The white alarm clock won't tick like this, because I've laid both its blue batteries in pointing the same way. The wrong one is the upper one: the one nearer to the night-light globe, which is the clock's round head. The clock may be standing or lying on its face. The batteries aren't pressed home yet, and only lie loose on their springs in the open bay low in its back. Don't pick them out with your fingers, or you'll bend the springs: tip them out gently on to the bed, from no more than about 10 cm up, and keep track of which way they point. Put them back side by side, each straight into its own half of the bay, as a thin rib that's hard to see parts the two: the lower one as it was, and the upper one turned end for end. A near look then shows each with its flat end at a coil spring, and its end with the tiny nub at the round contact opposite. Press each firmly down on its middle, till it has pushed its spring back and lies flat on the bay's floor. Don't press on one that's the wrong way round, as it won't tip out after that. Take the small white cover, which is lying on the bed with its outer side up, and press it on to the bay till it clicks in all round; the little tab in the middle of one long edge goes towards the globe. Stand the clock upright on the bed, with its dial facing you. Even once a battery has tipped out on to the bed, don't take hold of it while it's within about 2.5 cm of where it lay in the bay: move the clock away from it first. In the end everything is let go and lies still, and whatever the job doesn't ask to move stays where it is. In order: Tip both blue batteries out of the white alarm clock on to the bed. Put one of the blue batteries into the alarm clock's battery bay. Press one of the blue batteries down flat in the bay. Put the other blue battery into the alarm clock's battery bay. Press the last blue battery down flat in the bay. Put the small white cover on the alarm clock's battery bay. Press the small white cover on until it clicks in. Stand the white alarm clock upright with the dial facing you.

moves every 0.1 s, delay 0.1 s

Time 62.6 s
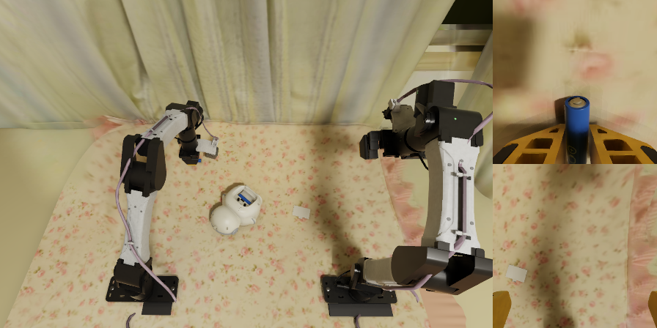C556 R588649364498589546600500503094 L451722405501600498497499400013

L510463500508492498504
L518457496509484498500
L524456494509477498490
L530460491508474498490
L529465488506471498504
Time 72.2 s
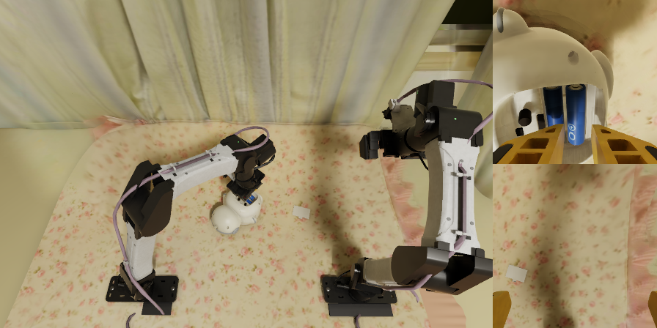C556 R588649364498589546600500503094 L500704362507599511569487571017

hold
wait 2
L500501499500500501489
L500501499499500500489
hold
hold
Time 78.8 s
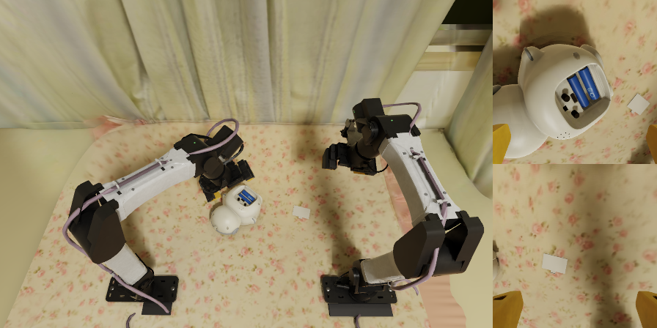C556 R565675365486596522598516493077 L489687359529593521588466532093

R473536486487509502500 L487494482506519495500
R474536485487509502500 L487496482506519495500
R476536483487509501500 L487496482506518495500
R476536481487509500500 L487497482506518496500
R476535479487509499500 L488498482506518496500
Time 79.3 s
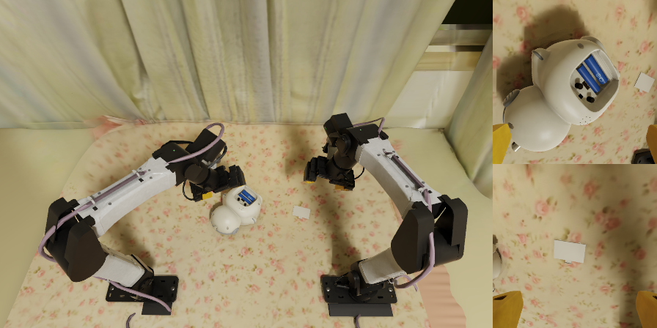C556 R554688360485599508597516483077 L483684355537590523591460510093

R479537479488509497500 L488499481508520495500
R483540480489509495500 L487500479510522495500
R490531485492507496500 L490500481507518496500
R496531491495506494500 L490500481509519496500
R500532497497504492500 L489503480510520496500
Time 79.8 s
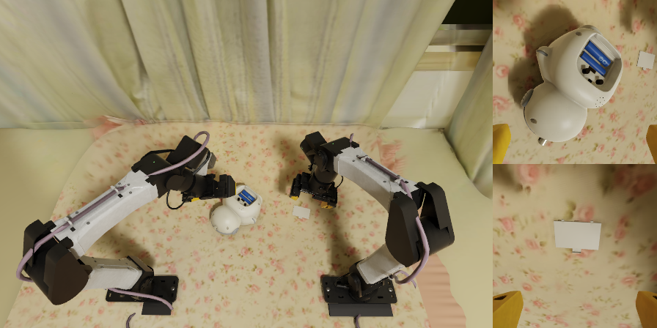C556 R546701353488599497596511475077 L479683351545585526589457485093

R502527497497503492500 L487504477512522496500
R505517496497502493500 L488503477514524496500
R504508498500502495500 L490505477515524496500
R503505499500501496500 L491508476516524497500
R503505498500500497500 L492509476516524497500
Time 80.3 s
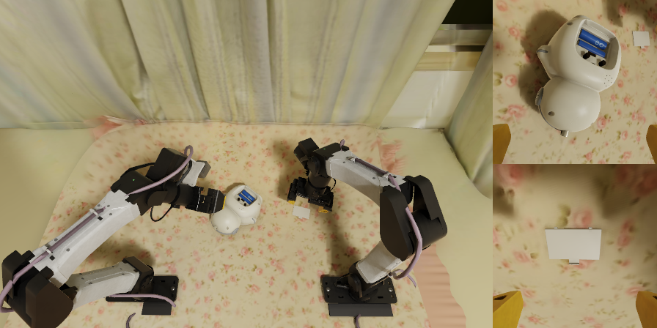C556 R545707353493600495596506472077 L473683345555578530580461454093

R503505498 L492510477516524498500
R503505498 L493511479517523498500
R503505498 L494512479518523498500
R503505498 L495512478518523499500
R503505498 L496513479518523499500
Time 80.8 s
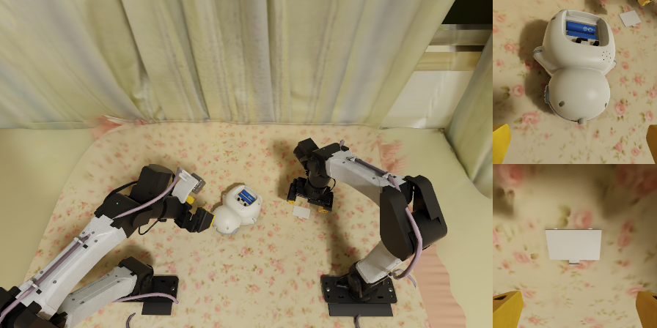C556 R546707353493600495596506472077 L468685339563570534565476428093

R503505498 L500516485511518498500
R502504498 L503518490505513497500
R501503499 L506517493500510497500
R501502499 L505518493497508497500
R501502499 L505517493496506497500
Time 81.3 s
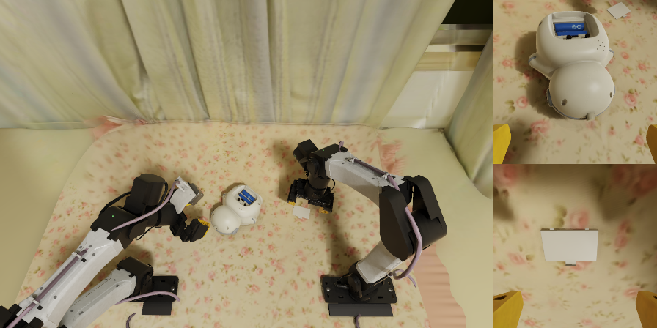C556 R546708352494600495596504472077 L468688337568565535555486418093

L504517492496505497500
L504516492496505496500
L503516493495505496500
L503514492495505497500
L503510491496504497500
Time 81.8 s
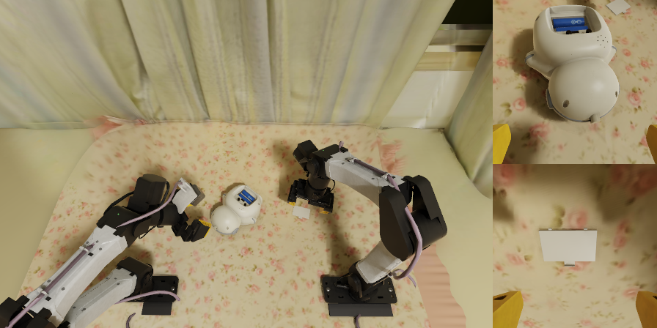C556 R546709352495600495596504472077 L468692339569564532553484417093

L503508490497504497500
L503507490496503497500
L503507491496503497500
L503507491497503497500
L503507491497503497500
L503507491496503497500
L502507490496503497500
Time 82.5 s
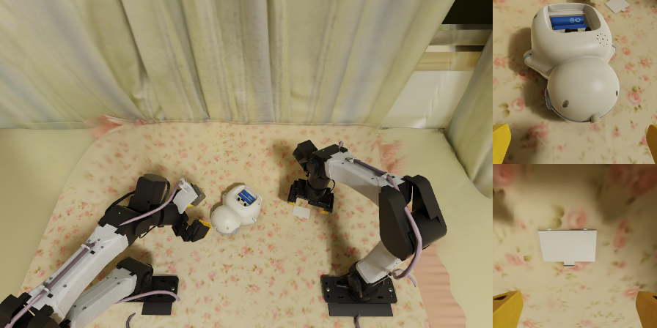C556 R546709352495600495596503472077 L468692339570564531552484416093

L503507490496503497500
L502507491496503497500
L502507490496503498500
L502507490496503498500
L502507491496503498500
R498510505501500499500 L502507491512517504500
R496520508501500497500 L503507490526530510500
R498518505500500497500 L502506490524528509500
R500517503500500497500 L502507491527531510500
R499514506502500497500 L502507491528531510500
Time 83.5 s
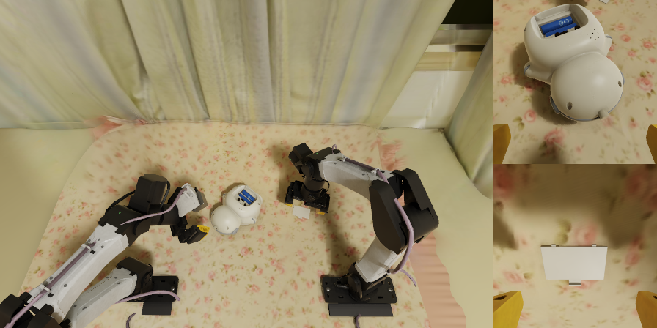C556 R545714354497600496596502473077 L469692338570564531535507406093

R498515506501500497500 L502507490528532510500
R500512502 L502507490521525508500
R501510501 L503507490524528509500
R501508501 L502507490527531510500
R501509501 L502508491529533511500
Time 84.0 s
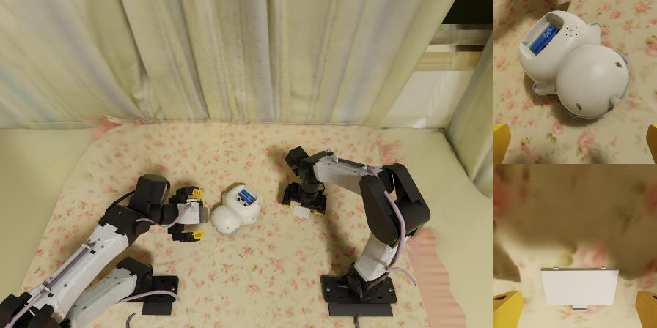C556 R544720356499600497596500473077 L468693337570565530500541409093

R501509500 L502508490530534512500
R501509500 L503507490530534512500
R501508500 L502507490531534512500
R501506500 L502507491523527508500
R501505499 L502507491513518505500
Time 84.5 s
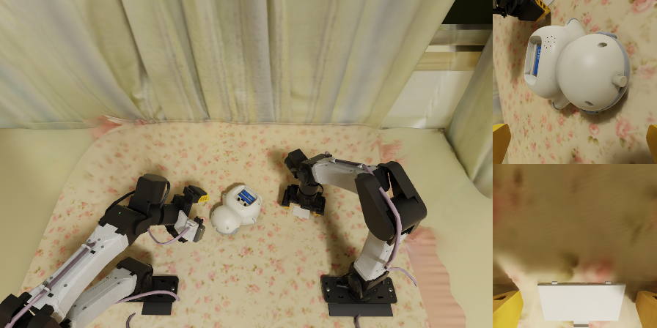C556 R544723356499600498596500473077 L468694337570566529457570443093

R501505499 L502507490505511501500
R501505499 L502507490501507499500
R501505499 L502507490499505498500
R501505499 L502507490497503498500
R501505499 L502507490496503498500
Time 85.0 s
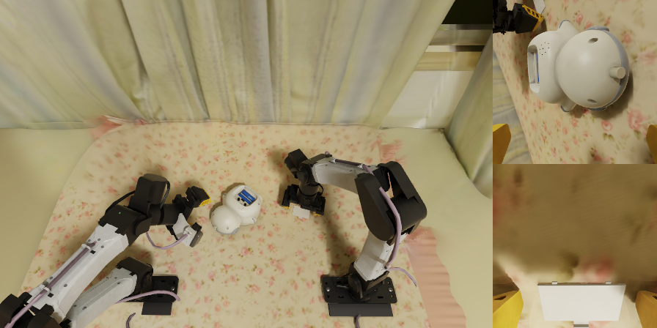C556 R544723356499600498596500473077 L468694337570566529451573452093

R501505499 L502508490496503498500
R501505499 L502507490496502497500
R501505499 L502507490496502497500
R501505499 L502507490496502497500
R501505499 L502508490496502497500
R501505499 L502508490496502497500
R501505499 L503508490495502498500
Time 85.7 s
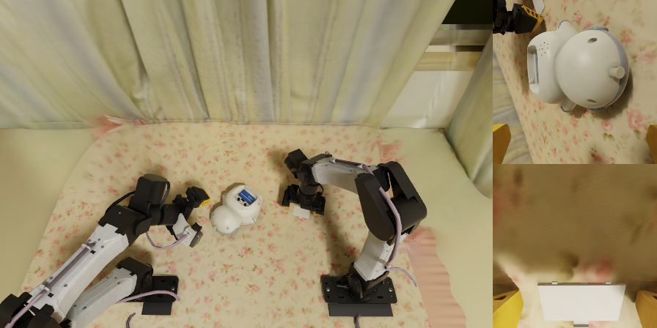C556 R544723356499600498596500473077 L468694337570566528451573452093

R501505499 L503507490495502497500
R501505499 L502506491496502497500
R501505499500500499472 L502506491496502497500
R501505499500500499472 L503506490496502497500
R502503498499500499486 L503506490496502497500
R502503497499500499494 L502506491496502497500
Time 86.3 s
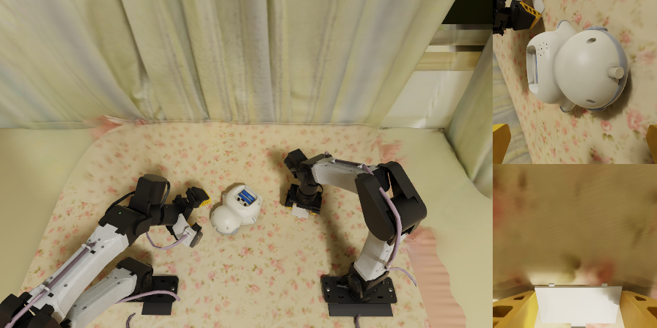C556 R544723357499600499596501473055 L468694337570566528451573452093

R502503497499500499494 L502507491496502497500
R502503497499500499494 L502506491496502497500
R502503497499500499504 L503506490496502497500
R502503497 L503506490496502497500
R502503497 L502507490496502497500
R502503497 L502507491496502497500
R502503497 L502507491495502498500
R502503497 L503507490495502498500
R502503497 L503506490496502497500
R502503497 L502505491496502497500
R502503497 L502506491496502497500
R502503497 L502506491496502497500
R502503497 L503506490496502497500
R502503497 L503506490496502497500
R502503497 L502506490496502497500
R499487502505500502500 L502506491496502497500
R497472507510500505500 L502507491496502497500
R482457513509504508500 L503507490496502497500
R467444520506508511500 L503506490496502497500
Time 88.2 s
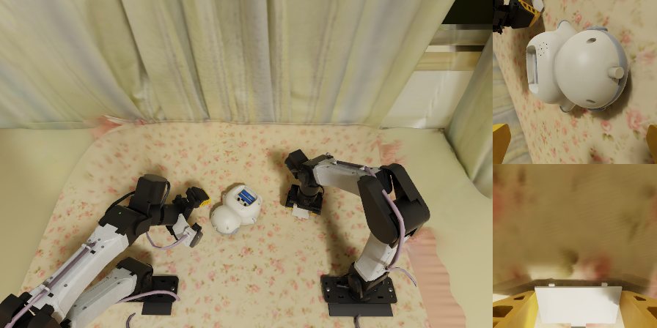C556 R544721357498600501596502473055 L468694337570566528451573452093

R452437522501513512500 L502507490496502497500
R443436520498516514500 L502507491495502498500
R441441511493518514500 L502507491495502498500
R442444503489520514500 L503506490496502497500
R443442496487521513500 L502505490496502497500
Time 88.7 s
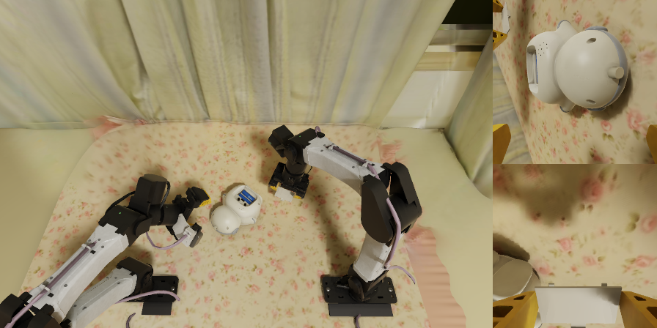C556 R527699362490600499591509459055 L468694337570566528451573452093

R443440491487522513500 L502506491496502497500
R446441484486523511500 L502507491496502497500
R449441478484523510500 L503506490496502497500
R462471487489518506500 L503506490496502497500
R474501499495512503500 L502507490496502497500
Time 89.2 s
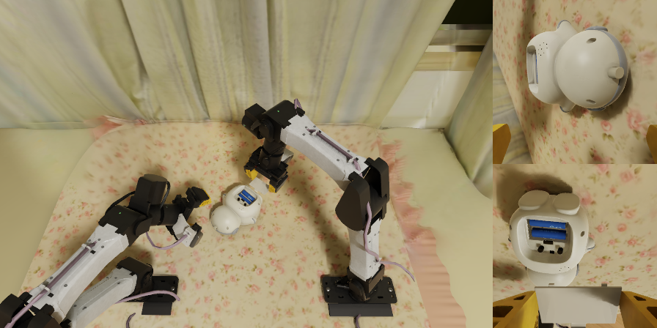C556 R507678356480597485577506436055 L468694337570566528451573452093

R486520505497507499500 L502507491496502497500
R491523506499504497500 L502507491495502498500
R494521503499502496500 L503507490495502498500
R496511502 L503506490496502497500
R498509503 L502505491496502497500
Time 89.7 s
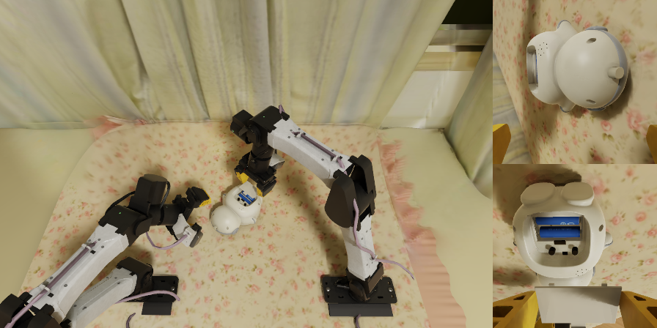C556 R503686357483597483573501432055 L468694337570566528451573452093

R498508504501501498500 L502506491496502497500
R498509503 L502506491496502497500
R498508503 L503506490496502497500
R498507503501501498500 L503506490496502497500
R499507503 L502506490496502497500
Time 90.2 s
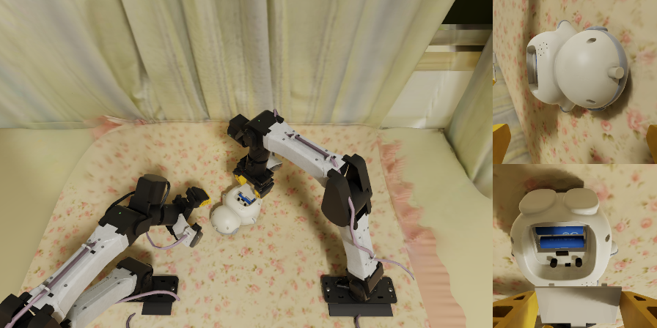C556 R502691358485598484573500431055 L468694337570566528451573452093

R498507503500500498500 L502506491496502497500
R499506502 L502507491496502497500
R499503502 L503507490496502497500
R499499502 L503506490496502497500
R499497502 L502507490496502497500
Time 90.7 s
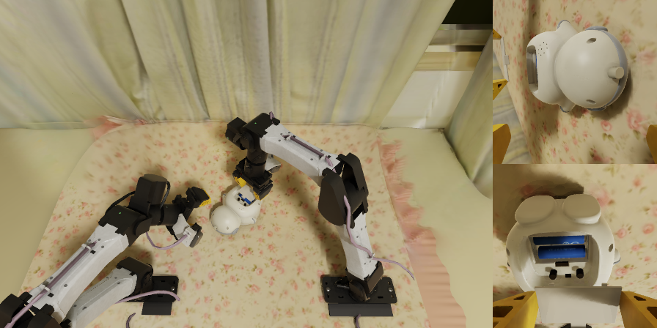C556 R502694358488598483573497431055 L468694337570566528451573452093

R499497501 L502507491495502498500
R499497501 L502507491495502498500
R499497501 L502506490496502497500
R499497502 L502505491496502497500
R499497501 L503506490496502497500
R499497501 L503506490496502497500
R499497501 L502506490496502497500
R499497501 L502507491496502497500
R499497501 L502507490496502497500
R499497502 L503507490496502497500
R498505507503500500500 L503507490495502498500
R498511512504499499500 L502508490495502498500
R500512510503499498500 L502507491496502497500
R502515508501499497500 L502506491496502497500
R502514508502499498500 L502506490496502497500
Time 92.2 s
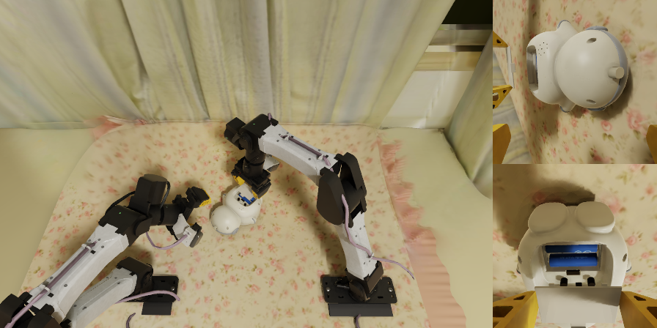C556 R501696361488598487573500431055 L468694337570566528451573452093

R503514508502498498500 L502506490496502497500
R504512505501498497500 L503507490496502497500
R504511504 L503507490495502498500
R504511503 L502507490495502498500
R503510503 L502507491496502497500
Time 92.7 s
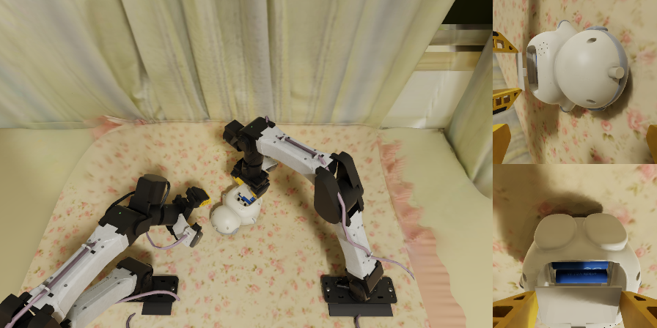C556 R500700363489599489573501432055 L468694337570566528451573452093

R503511501 L502506491496502497500
R503511501 L502506490496502497500
R504510500 L502506490496502497500
R504507500 L503506490496502497500
R503505500 L503507490495502497500
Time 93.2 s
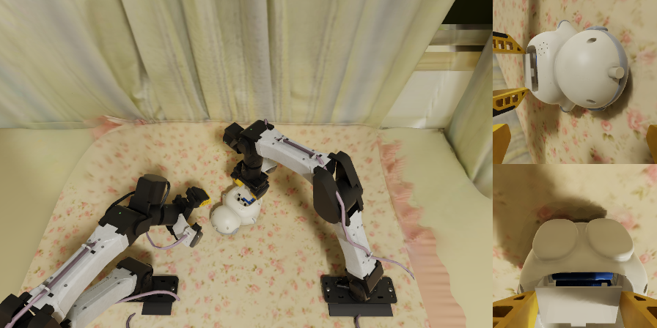C556 R500702364490599489573500432055 L468694337570566528451573452093

R503504501 L502507490495502498500
R503504501 L502507491496502497500
R503504501 L502506491496502497500
R503504501 L502506490496502497500
R503504501 L503506490496502497500
R503503501 L503507490496502497500
R502502500 L502507490495502498500
L502507491495502498500
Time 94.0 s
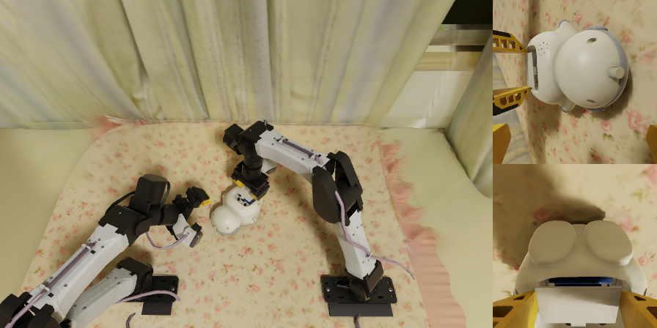C556 R500703363490599489574500433055 L468694337570566528451573452093

L502507491496502497500
L502506491496502497500
L502506490496502497500
R500500501500501500514 L503506490496502497500
R500500501500501500506 L503506490496502497500
L502506490496502497500
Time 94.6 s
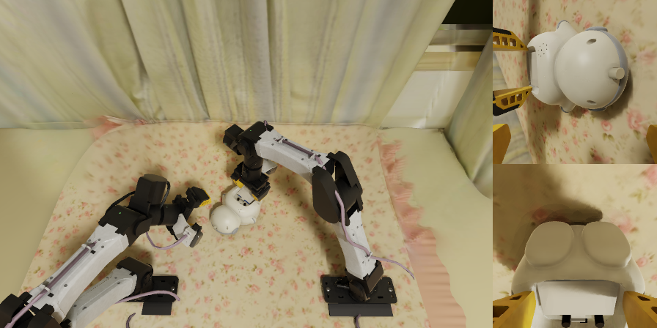C556 R501703363491599489574499433063 L468694337570566529451573452093

L502507491496502497500
L502507490495502498500
L503507490495502498500
L502506490496502497500
R499482501504500504500 L502506491496502497500
R499464501508500507500 L502506491496502497500
R495464497507500507500 L503506490496502497500
R492465493507500507500 L503506490496502497500
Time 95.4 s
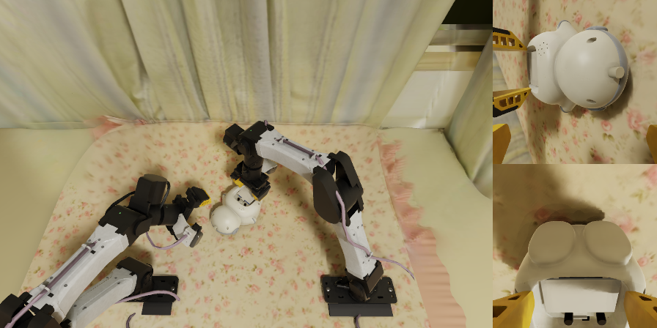C556 R500702364490599490574501433061 L468694337570566529451573452093

R493476494505501505500 L502506490496502497500
R494486494502501503500 L502507491496502497500
R497491495501500501500 L502507491495502498500
R498493497 L503507490495502498500
R498496497500500500500 L503506490496502497500
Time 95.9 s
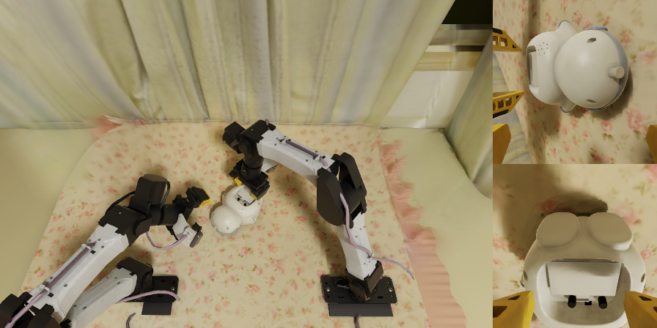C556 R499700363488599492574504433061 L468694337570566529451573452093

R498498497 L502505491496502497500
R498501497499500499500 L502506491496502497500
R498502496 L502506490496502497500
R498500497 L503506490496502497500
R498497497 L503506490496502497500
R498496497 L502507490496502497500
R498496497 L502507491496502497500
R498496497 L502507491495502498500
R498496497 L502507490495502498500
R498496497 L503506490496502497500
R498496497 L502505490496502497500
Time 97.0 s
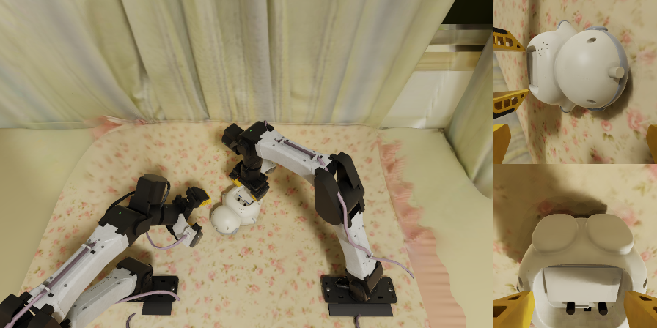C556 R499702363489599491574502433061 L468694337570566528451573452093

R499496499 L502506490496502497500
R500496500 L502506490496502497500
R500496501 L503507490496502497500
R500496500 L502507490495502498500
R500496501 L502507490495502498500
R500496501 L502507491496502497500
R500496501 L502506491496502497500
R500496501 L502506490496502497500
R500496501 L503506490496502497500
R500496501 L503507490496502497500
R500496501 L502507490495502498500
R500496501501500501460 L502507491495502498500
R499496501501500501460 L502507491496502497500
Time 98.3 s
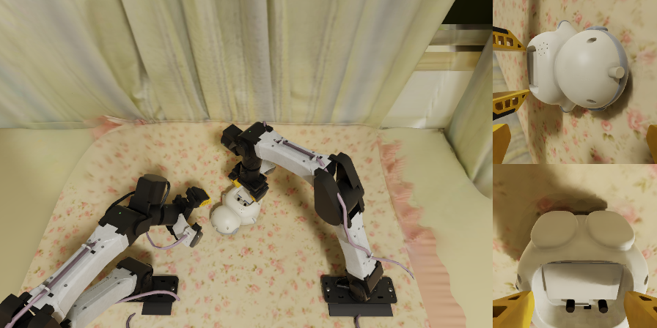C556 R499702362489599491574502433039 L468694337570566529451573452093

R500497501501500501473 L502505491496502497500
R500497501501500501491 L502506490496502497500
R500497500 L503506490496502497500
R501497500 L503506490496502497500
R501497500 L502507490496502497500
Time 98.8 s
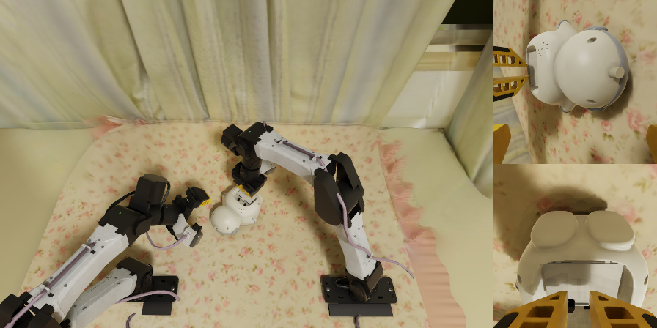C556 R499702362489599491574502433013 L468694337570566529451573452093

R501497500 L502507491496502497500
R501499500500500500500 L502507490495502498500
R501502499499500499500 L503507490495502498500
R501505499 L502506490496502497500
R501507500498500498500 L502506491496502497500
R501510499498500498500 L502506491496502497500
R500513500498500498500 L502506490496502497500
R502516499497500497500 L503506490496502497500
R503519498496500496500 L503507490496502497500
R506525495496500496500 L502507490495502498500
R508529493497500497500 L502507491495502498500
R507524494498500497500 L502506491496502497500
R507516494497500497500 L502505491496502497500
R503507497496500497500 L502506490496502497500
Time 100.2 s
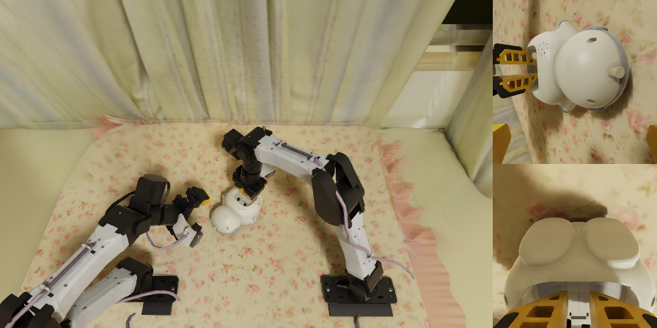C556 R499706362489599491574502433013 L468694337570566529451573452093

R500499500496500497500 L503506490496502497500
R498482502501500501500 L503506490496502497500
R495467505506500506500 L502506490496502497500
R496454504509500509500 L502506491496502497500
R496439504512500512500 L502507490496502497500
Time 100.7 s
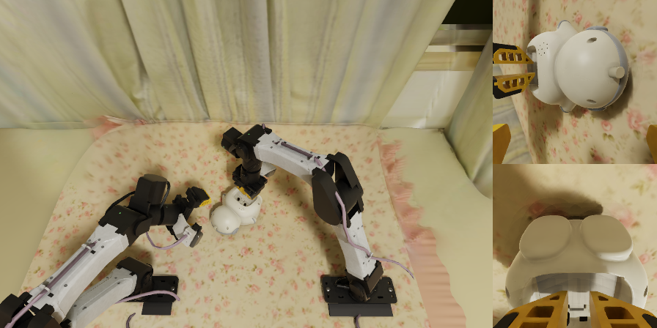C556 R500702362489599491574502433013 L468694337570566529451573452093

R496448504510500511500 L503507490495502497500
R497466503507500507500 L502507490495502498500
R499491501502500502500 L502507490496502498500
R499503501499500499500 L502506490496502497500
R499506500 L502506491496502497500
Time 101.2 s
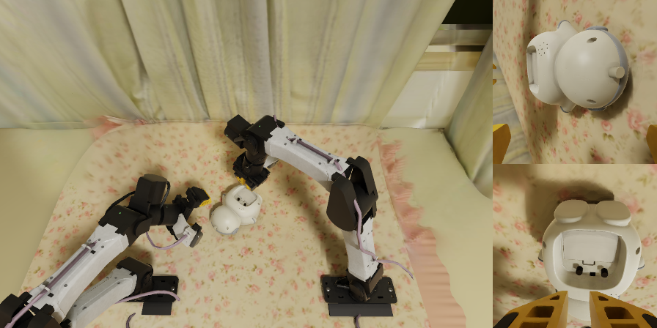C556 R499690362481598499573513433013 L468694337570566529451573452093

R499509501498500498500 L502507490496502498500
R500512500497500497500 L503507490496502497500
R499515500496500497500 L502507490496502497500
R499516501496500497500 L502507491495502498500
R499514501497500497500 L502508490495502498500
R499510501497500498500 L502507490496502497500
R499508501 L502506491496502497500
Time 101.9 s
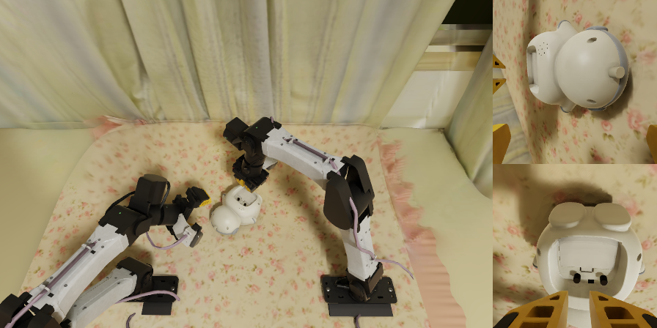C556 R499694362483598497574510433013 L468694337570566529451573452093

R499506501 L502507490496502497500
R499505501 L503507490496502497500
R499505501 L503507490496502497500
R499505501 L502507490495502498500
R499505501 L502507490495502498500
R499505501 L502507491495502497500
R498504501 L502506491496502497500
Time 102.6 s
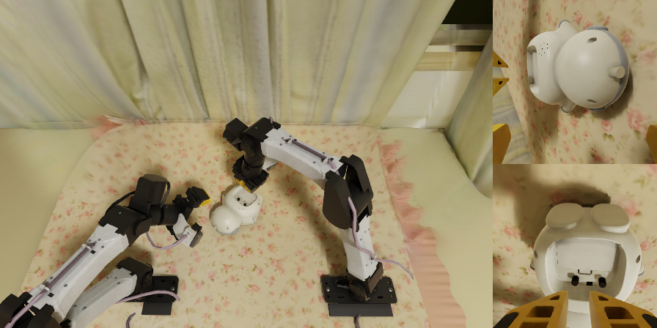C556 R499695362484599496574509433013 L468694337570566529451573452093

R498502501 L502506490496502497500
L502506490496502497500
L502506490496502497500
L502507490496502497500
L503507490495502498500
L503507490495502498500
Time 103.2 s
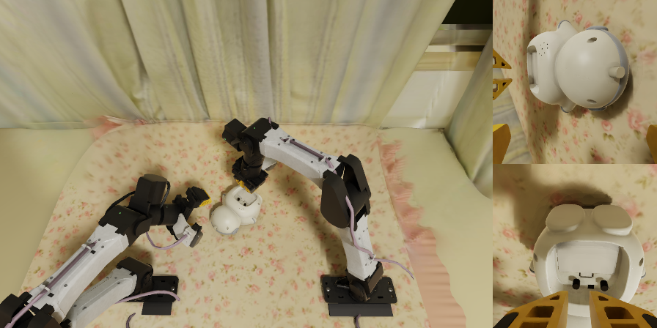C556 R498695363485599495574508433013 L468694337570566529451573452093

L502507490496502497500
R502485500503501503540 L504510491496501497500
R505470501506501506540 L507516491496501497500
R517466507508505506540 L507519490496501497500
R529463512509509507540 L506521489495500498500
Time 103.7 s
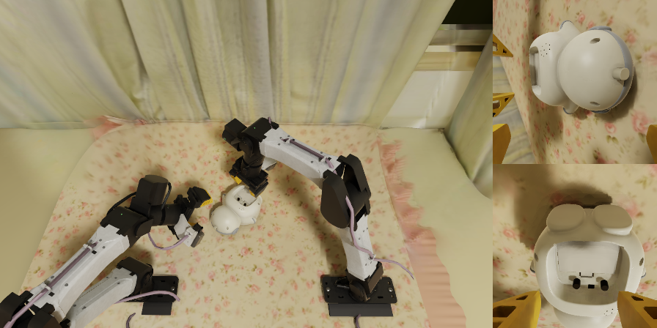C556 R499693363483598497573510433064 L469695337571564530452575454093

R539468514508512506530 L505520490495500498500
R543477517506513504511 L505519491494500498500
R543484516505513502500 L504519491494500499500
R542487516505513502500 L505520490494500499500
R542486516506513502500 L505520490495500499500
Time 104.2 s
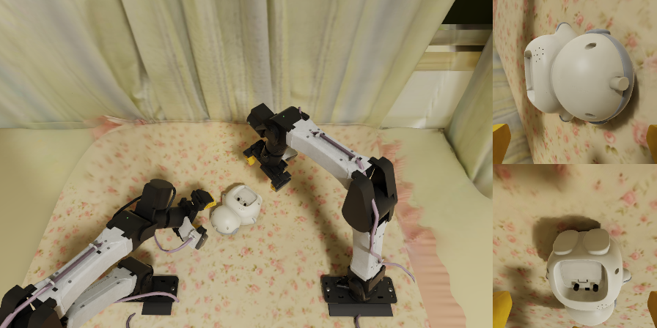C556 R513686369479598504562517423093 L471699337572563530453576455093

R543484516507513502500 L505521490495499499500
R543484516507513502500 L504521491494499499500
R544485516506513501500 L504521491493499500500
R544486516506513501500 L505520492494500500500
R543487515506513501500 L506518492494500500500
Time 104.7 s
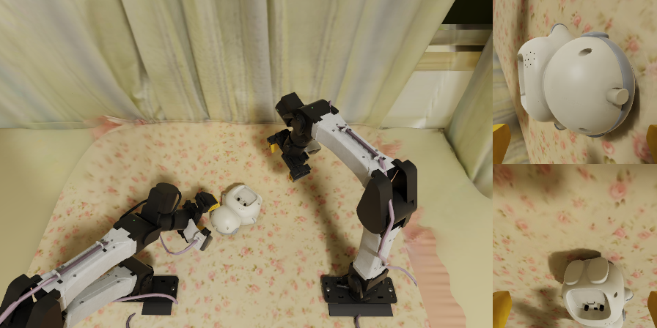C556 R529682377478597512547521414093 L474702338572562531454576455093

R543486514506513501500 L503516491494500500500
R544485514507513501500 L500513490494500499500
R543485514507512501500 L499512490495500499500
R542486514506512501500 L500510490495501499500
R540486513506511500500 L499510490495501499500
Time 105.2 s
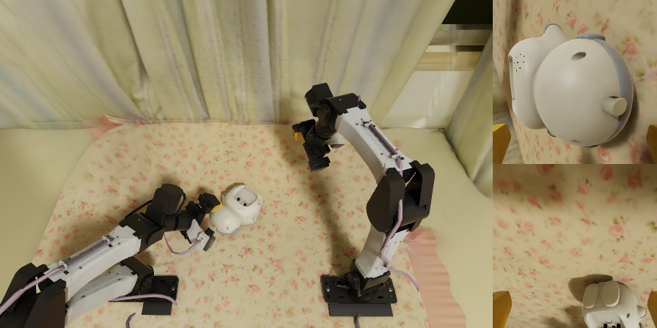C556 R545679384479596519530525408093 L475705338571563531453575453093

R535485512506510500500 L499510490495501499500
R527484510507508501500 L500509490495501499500
R523483510507506501500 L500509490495501499500
R520484509507505500500 L499509490495501499500
R517483509507505500500 L499509490495501499500
